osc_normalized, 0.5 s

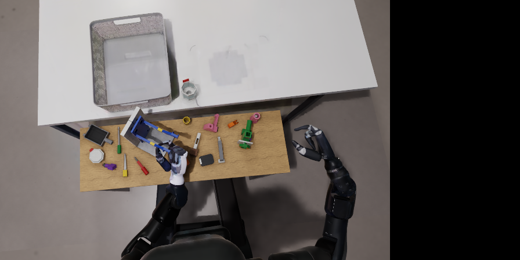R 335 -361 184, 28 91 31, 86 -38 35, 31, tips -55 88 160, -59 138 172, -48 91 112, -66 101 104, -85 106 97. L 390 81 104, 46 56 69, 79 -62 -2, 7, tips -5 101 161, -6 139 167, 13 109 112, 26 107 111, 47 108 113. Camera 208 -24 1061, 22 -3 -97, -16 -99 -1

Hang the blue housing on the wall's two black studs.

[0.000, 0.000, 0.000, 0.000, 0.000, 0.000, 0.26, 0.000, 0.000, 0.000, 0.000, 0.000, 0.000, 0.000, 0.000, 0.000, 0.000, 0.000, 0.000, 0.000, 0.000, 0.000, 0.017, 0.036, -0.004, -0.010, -0.009, -0.017, 1.00, 0.000, 0.000, 0.000, 0.000, 0.000, 0.000, 0.000, 0.000, 0.000, 0.000, 0.000, 0.000, 0.000, 0.000, 0.000]
